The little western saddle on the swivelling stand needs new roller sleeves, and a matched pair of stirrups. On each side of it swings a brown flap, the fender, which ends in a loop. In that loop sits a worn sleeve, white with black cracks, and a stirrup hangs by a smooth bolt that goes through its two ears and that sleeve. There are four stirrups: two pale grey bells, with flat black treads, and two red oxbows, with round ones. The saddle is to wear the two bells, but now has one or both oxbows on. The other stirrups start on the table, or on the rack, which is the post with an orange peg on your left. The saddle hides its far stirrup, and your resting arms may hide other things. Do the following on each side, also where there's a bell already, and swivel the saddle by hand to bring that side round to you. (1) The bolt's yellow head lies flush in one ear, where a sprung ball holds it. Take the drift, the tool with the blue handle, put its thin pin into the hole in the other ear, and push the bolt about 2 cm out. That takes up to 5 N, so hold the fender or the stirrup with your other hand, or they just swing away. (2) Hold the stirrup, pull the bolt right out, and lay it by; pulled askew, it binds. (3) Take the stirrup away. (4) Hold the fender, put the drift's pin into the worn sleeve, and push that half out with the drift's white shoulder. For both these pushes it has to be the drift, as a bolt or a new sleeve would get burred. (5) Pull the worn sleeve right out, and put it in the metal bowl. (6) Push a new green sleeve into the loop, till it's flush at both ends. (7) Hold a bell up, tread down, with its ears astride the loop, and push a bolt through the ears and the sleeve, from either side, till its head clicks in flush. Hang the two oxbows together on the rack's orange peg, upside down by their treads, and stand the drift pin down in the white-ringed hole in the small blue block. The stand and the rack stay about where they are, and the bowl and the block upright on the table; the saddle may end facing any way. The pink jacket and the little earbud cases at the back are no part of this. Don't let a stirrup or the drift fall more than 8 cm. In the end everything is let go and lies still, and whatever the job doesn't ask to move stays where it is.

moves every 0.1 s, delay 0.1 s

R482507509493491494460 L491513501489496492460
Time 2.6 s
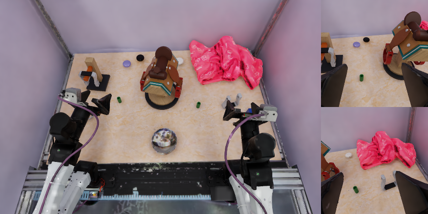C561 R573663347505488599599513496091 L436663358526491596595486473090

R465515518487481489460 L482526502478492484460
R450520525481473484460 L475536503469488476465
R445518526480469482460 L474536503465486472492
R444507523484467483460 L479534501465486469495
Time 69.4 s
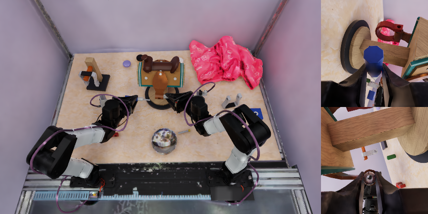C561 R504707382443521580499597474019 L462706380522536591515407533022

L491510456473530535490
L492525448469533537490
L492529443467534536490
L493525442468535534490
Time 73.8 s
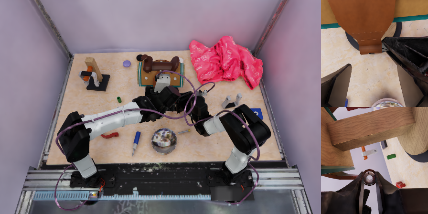C561 R504707382443521579499597474019 L496698371504556583600505492075

L499474515509495495500
L499475513508495495500
L499478511507496496500
L500483507505497496500
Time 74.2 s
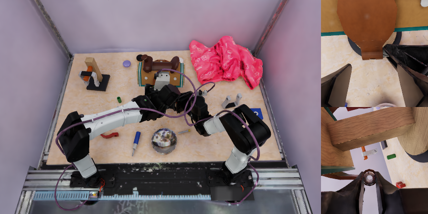C561 R504707382443521580499597474019 L496695374502552586600503495075

L501488504503498497500
L501494501
L500497499
L499500498
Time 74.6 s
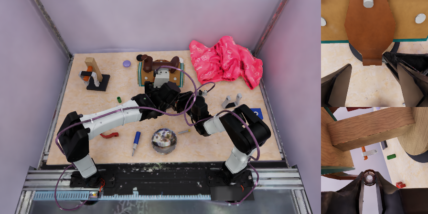C561 R504707382443521580499597474019 L496692376502549587600501497075

L499501498
L499501498
L499501498
L499501498
L499501498
L499502498
L499503498
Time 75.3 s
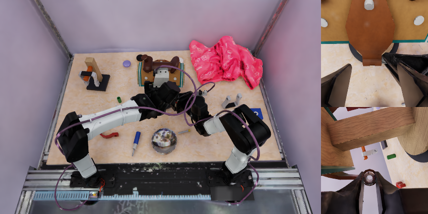C561 R504707382443521579499597474020 L496691376502548588600500497075

L499503498
L499503498
L499503498
L499503498
L500503499
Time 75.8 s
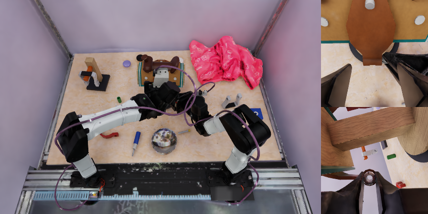C561 R504707382443521579499597474020 L496692375502549587600501497075

L500502499
L500502499
L500506506
L499509513
L499513520
L500516525
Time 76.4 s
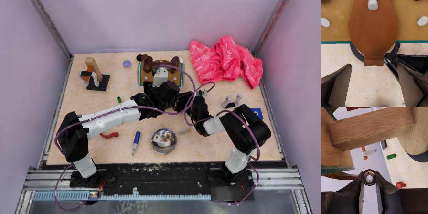C561 R504707382443521579499597474020 L495692377501549587600501498075

L504516519
L507517512499504502500
L509516506499504503500
L509513504499504502500
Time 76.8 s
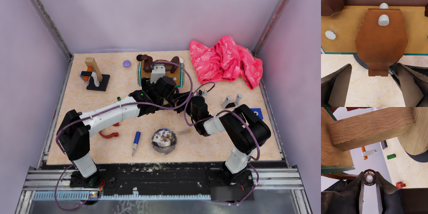C561 R504707382443521579499597474020 L493692381501548587600499499075

L507514504499503502500
L507514503499503502500
L506513503499502502466
L503510502499501502466
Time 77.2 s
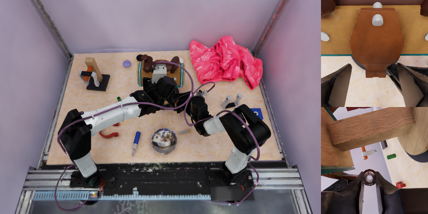C561 R504707382443521579499597474020 L495694382502549587600500497071

L501504501500501501476
L500501501500500500494
L500501501500500500494
L500501501500500500494
L500501501500500500504
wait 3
R504500504 L499501502
R508500507 L497500503501498501500
R506500506 L497500502
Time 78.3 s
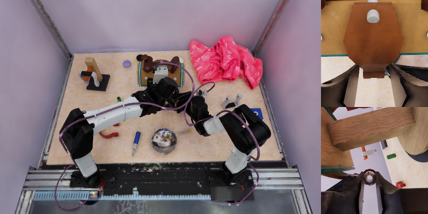C561 R504707382443521579499597474020 L495695382502549587600501496049

R505500506 L497500502
R508500505 L497500502
R512500505 L497500502
R516500505 L499501502501499500500
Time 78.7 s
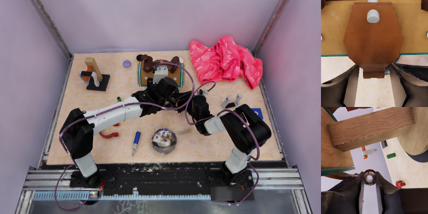C561 R505707382441521578500596474020 L495695382502549587600501496049

R519500504 L500501501500500500500
R522500504
R525501503501504499490
R521501502500504499490
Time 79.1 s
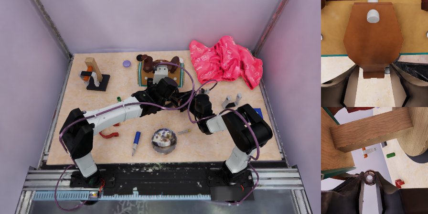C561 R509707384442521579499597474020 L495695382502549587600501496049

R512502497
R505502495
R504504495
R504505495
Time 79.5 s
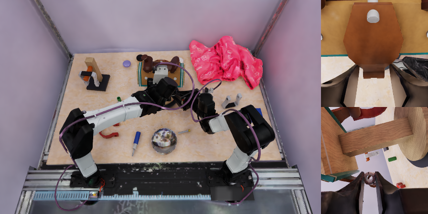C561 R511706385442520579499597475020 L495695382502549587600501496049

R504505495
R504505496
R503503498
R502502500
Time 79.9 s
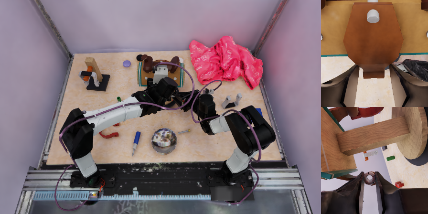C561 R512707383443521579499597474020 L495695382502549587600501496049

hold
hold
hold
R494498478491494493490 L500501500500500500522
R488496456481487486490 L500501500500500500522
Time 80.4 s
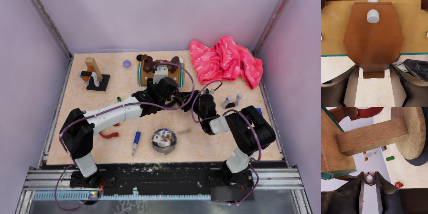C561 R512707383443522579500596473020 L495695382503549587600501496051

R482497436476483479490 L500500499500500500517
R477505425474480474490 L499500498
R475525422473481471490 L498492486
R480540421474483469490 L497485473
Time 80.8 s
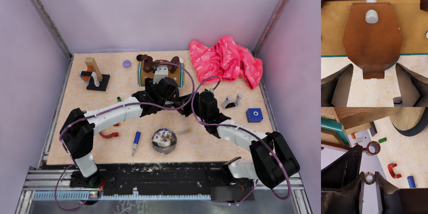C561 R506699364436543563522590461020 L495696382503549587600501496070

R487544423479487470490 L478486470
R490539427486490473490 L458486470501498498500
R491534435491494478490 L437488481503497497500
R490533442495498482490 L430489494505497495500
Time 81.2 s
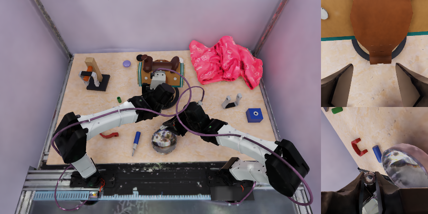C561 R500711338440568542551573455020 L486697373503551586600504495070

R493539466492502482490 L431493506507498495460
R497547487489505480490 L436496511509500496460
R501553505486507478490 L442496513511503498468
R497547511487507479490 L445494516513505499494
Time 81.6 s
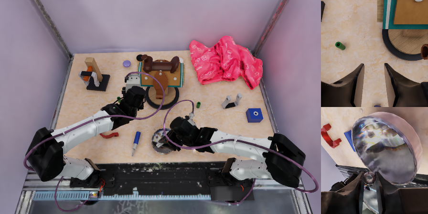C561 R498721327449579534564561452019 L464700374498549587600503500030

R493523512492506488490 L446492520516506500500
R494507510497505494490 L447490523518506502500
R497499507499504498514 L449489526520507504500
R498496506500504498514 L451488528521507506500
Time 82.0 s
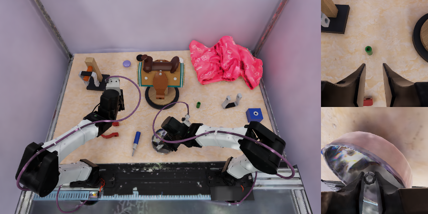C561 R497731329461588527570547446020 L439706379495541591600507503026

R497495507500504499512 L452485531522507509500
R497495506500503499500 L453484534523507511500
R498477506504503504500 L454486538523507514500
R499459505509503509500 L453486539523507516500
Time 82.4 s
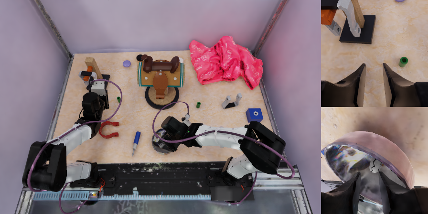C561 R497730329461588528569548446032 L421709385491530595599515505026

R499443505513503514500 L473479530520507512500
R501438504515503516500 L492471521518508508500
R521463516518498503512 L508466512515508504500
R539487528520492489512 L511472508512506502500
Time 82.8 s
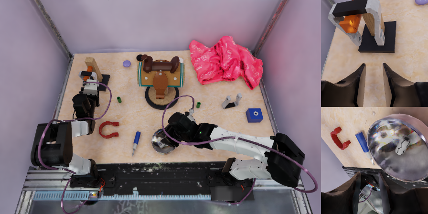C561 R496708331443571541556570455035 L409710393490517598596526505026

R553505540524488477508 L509481505507504500500
R560512546526485471500 L507485503505503500500
R558513541526480469500 L506489502504503499500
R555514538526477467500 L505490502503502500500
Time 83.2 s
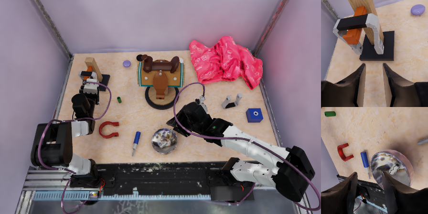C561 R513706347454569556571566477043 L410708394493513599596527504026

R554517538525477465500 L504492501
R551517540525477465500 L502494501
R549517544525477465500 L501497501
R548518547524478464500
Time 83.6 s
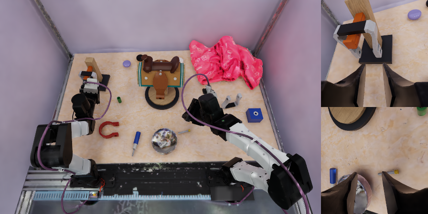C561 R529710358465568564589546500043 L411706394494510599596527503026

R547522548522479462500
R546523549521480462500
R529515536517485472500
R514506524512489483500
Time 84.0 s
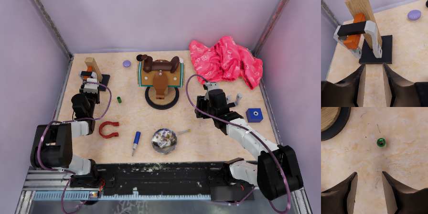C561 R545717370477566571597512520043 L411705394494510599596527503026

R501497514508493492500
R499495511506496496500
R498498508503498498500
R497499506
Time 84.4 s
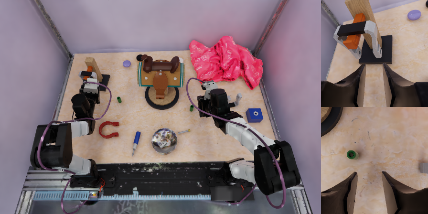C561 R547717374478563574596500528043 L411705394494510599596527503026

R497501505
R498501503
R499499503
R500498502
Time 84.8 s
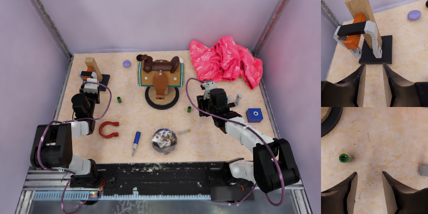C561 R547718374478563575596499529043 L411705394494510599596527503026

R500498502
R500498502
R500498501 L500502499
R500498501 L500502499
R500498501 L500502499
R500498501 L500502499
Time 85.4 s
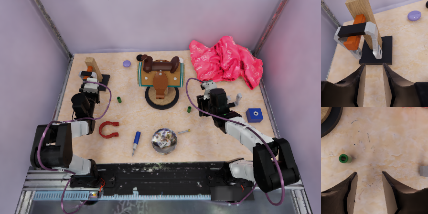C561 R547718375478563575596499529043 L411705394494510599596527503026

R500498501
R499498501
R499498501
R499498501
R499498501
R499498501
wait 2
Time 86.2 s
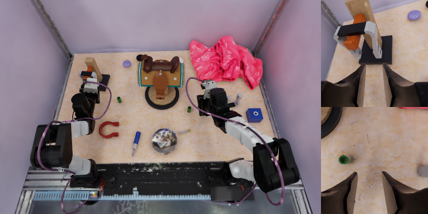C561 R547717375478562575596499529043 L411705394494510599596527503026

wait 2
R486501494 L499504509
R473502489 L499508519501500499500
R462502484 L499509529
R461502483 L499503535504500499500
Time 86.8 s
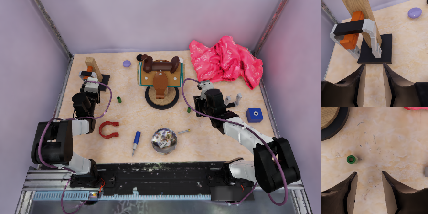C561 R539717372475562575595499532043 L411710397494514599596527502026

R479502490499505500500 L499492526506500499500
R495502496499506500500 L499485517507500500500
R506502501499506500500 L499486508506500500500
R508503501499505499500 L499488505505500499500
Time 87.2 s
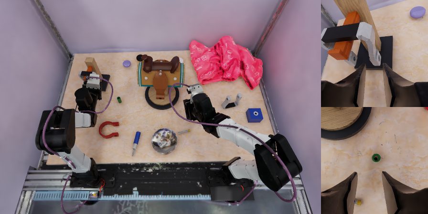C561 R532717370475561575595500532043 L410711402494514599596527502026

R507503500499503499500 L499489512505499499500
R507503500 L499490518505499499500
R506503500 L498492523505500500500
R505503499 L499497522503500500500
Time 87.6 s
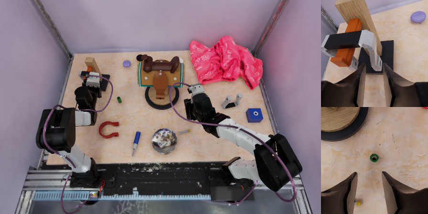C561 R532717370476562575595500530043 L410709405494511599596527503026

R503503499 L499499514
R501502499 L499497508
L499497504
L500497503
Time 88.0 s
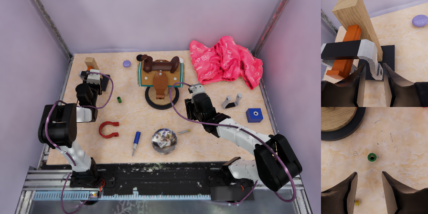C561 R533717370478562575596500529043 L410710409494511599596527503026

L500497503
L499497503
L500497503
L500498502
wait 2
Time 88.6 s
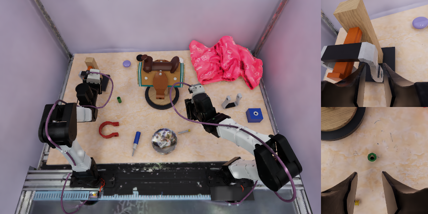C561 R533717370478562575596500529043 L410709410494509599596527503026

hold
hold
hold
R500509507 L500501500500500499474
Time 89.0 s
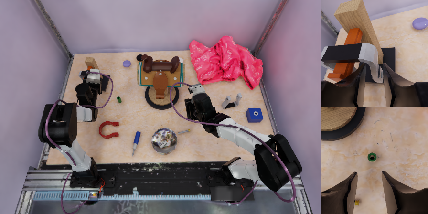C561 R533718370478562575596500529043 L410709410494509599596527503026

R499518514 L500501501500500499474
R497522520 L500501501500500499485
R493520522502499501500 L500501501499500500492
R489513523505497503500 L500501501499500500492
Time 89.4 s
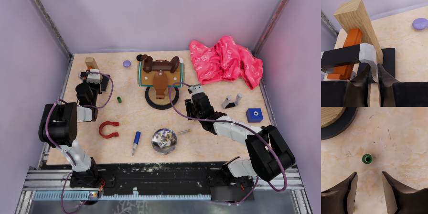C561 R535726373482567572597498526043 L410709410494509599596527503008

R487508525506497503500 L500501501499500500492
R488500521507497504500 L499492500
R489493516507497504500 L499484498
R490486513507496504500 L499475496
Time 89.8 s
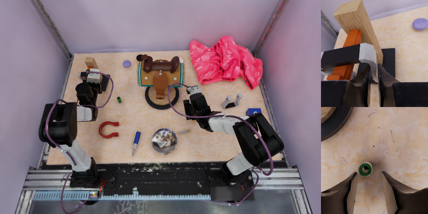C561 R534732376482567572597498526043 L410709411494510599596527503008

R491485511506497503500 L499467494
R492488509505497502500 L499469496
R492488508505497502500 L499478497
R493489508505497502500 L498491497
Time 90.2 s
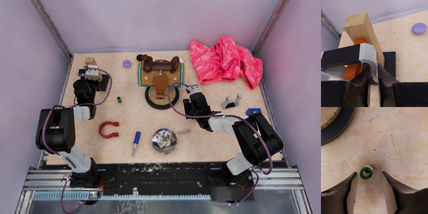C561 R533731377481565573596499527043 L410701410494509599596527503008

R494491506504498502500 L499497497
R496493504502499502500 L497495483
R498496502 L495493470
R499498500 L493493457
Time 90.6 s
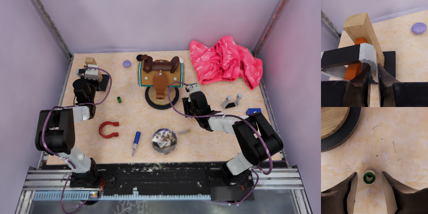C561 R532729379478563575596500528043 L410702409494510599596526503008

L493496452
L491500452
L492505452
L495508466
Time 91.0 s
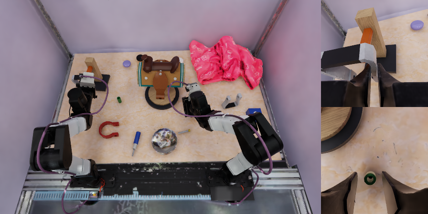C561 R532729379478562575596500529043 L408698394493507600596526504008

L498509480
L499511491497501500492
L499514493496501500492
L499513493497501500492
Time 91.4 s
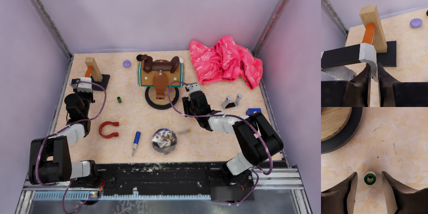C561 R531729379478562575596500529043 L408697391494506600596526504008

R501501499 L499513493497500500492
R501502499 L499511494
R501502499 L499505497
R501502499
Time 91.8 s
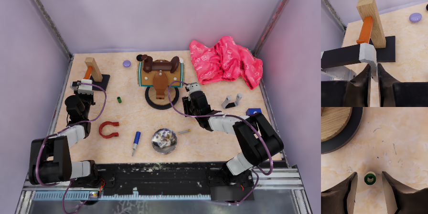C561 R531728379477562575596500529043 L408700389494509599596526503008

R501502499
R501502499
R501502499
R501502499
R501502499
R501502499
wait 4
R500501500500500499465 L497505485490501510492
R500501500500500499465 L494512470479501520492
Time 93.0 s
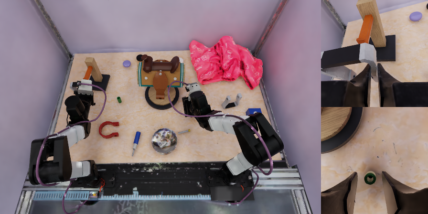C561 R532729379478562575596500529033 L408701389494510599596527503008

R500501500500500499476 L492519456469503529492
R500501500500500499490 L490527449462505534492
R500501501500500499490 L489537447456507536492
R500501501500500499490 L489541444453510536492
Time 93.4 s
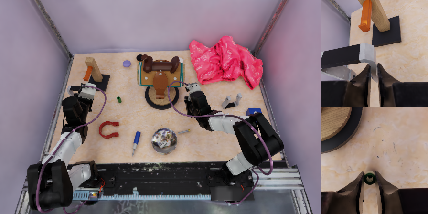C561 R532729379478562575596500529019 L406701378493527596588547494008

R500499501 L490540441452514535492
R500496501 L490536439452517534492
R500493501 L490532438453521532492
R500490500 L490529437453524530492
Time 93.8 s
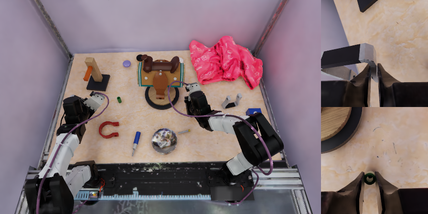C561 R532729379478563575596500528019 L403711362489563577565563457008

R499472500500501503490 L491526436454527527492
R499454501501502506490 L490523435454529524492
R496453503500507520490 L490521435455532521492
R494462503499511532490 L490520435454534518492
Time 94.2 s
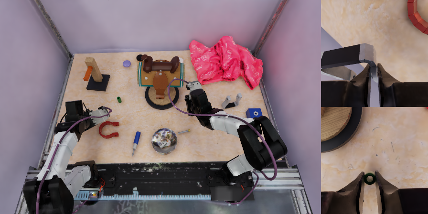C561 R531719380477561576596503526019 L401718347489586550537551422008

R494482499495514541490 L489520434454535515492
R491494496492514545490 L489518434453536512492
R487495494492513548490 L492522446462530508492
R485489496494512551490 L494526457470523505492
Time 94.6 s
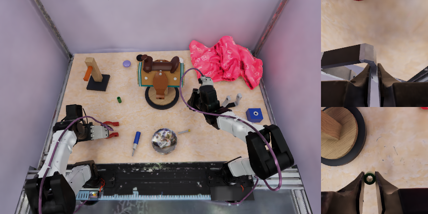C561 R533718379469557576592539508019 L398724333489597521506522403008

R483481499495511552490 L497530469480515503492
R482477501496510553490 L499535474484509502492
R481474501495508553490 L499523483489506502492
R481476500493507553490 L498512490493504502492
